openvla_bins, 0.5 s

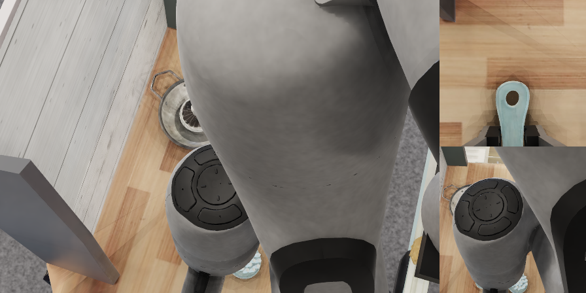R -3 122 791, -1 32 95, 27 -91 31, 19. Camera 804, 0 -33 -94

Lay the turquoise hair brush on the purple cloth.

133 109 105 127 141 163 45
